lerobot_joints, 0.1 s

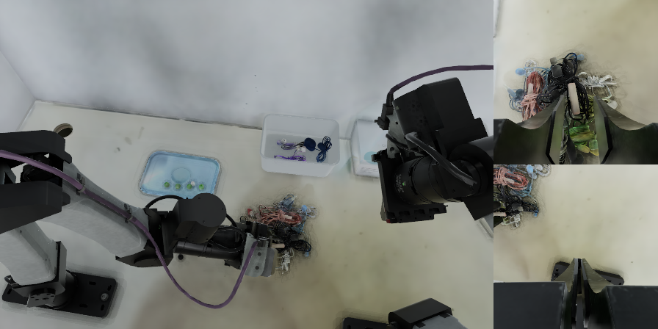R joints 27 57 65 -74 5 11, 162 -235 201, 39 11 -91, 26 -97 0, 4. L joints -69 99 26 49 11 31, 133 -69 43, 15 -91 -40, -91 3 -40, 32. Camera -107 -58 715, 53 8 -85, 16 -99 0
{"right_j1.pos": 27.2, "right_j2.pos": 57.1, "right_j3.pos": 64.6, "right_j4.pos": -73.8, "right_j5.pos": 4.8, "right_j6.pos": 11.0, "right_grip.pos": 4, "left_j1.pos": -68.6, "left_j2.pos": 98.9, "left_j3.pos": 26.0, "left_j4.pos": 49.0, "left_j5.pos": 11.3, "left_j6.pos": 31.2, "left_grip.pos": 37}

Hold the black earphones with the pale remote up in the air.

{"right_j1.pos": 27.2, "right_j2.pos": 57.1, "right_j3.pos": 64.6, "right_j4.pos": -73.8, "right_j5.pos": 4.8, "right_j6.pos": 11.0, "right_grip.pos": 0, "left_j1.pos": -68.2, "left_j2.pos": 99.4, "left_j3.pos": 25.8, "left_j4.pos": 49.2, "left_j5.pos": 11.5, "left_j6.pos": 31.5, "left_grip.pos": 31}
